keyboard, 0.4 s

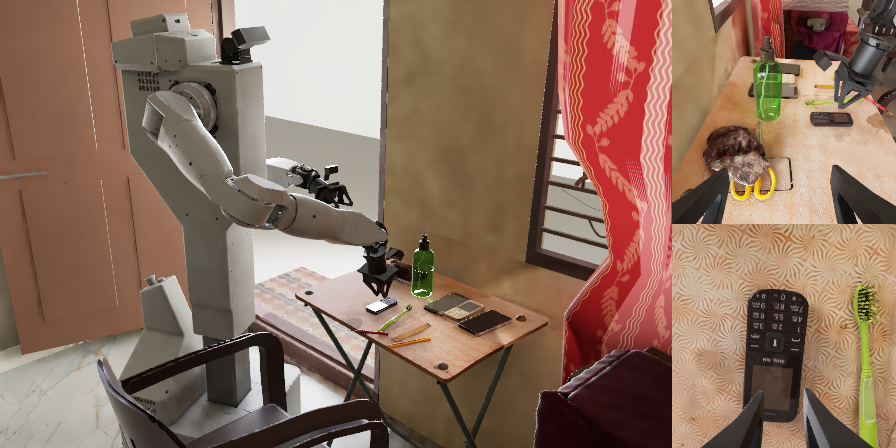R 134 831 1673, 16 96 21, 74 2 -67, 24. L 25 660 1995, 66 27 -70, -72 -1 -69, 62. Camera 889, 0 34 94, 100 0 0

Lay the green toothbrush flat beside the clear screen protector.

R> d16 r2 s41 i4 q6 l3 z3
